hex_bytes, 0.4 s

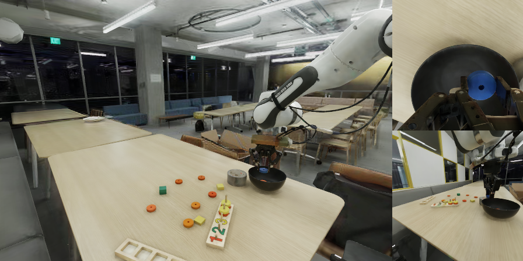R 303 377 793, 0 100 0, -94 0 34, 36. Camera 482, 0 24 97, 100 1 0

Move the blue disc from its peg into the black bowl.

76A7CB9627FE809804FFF
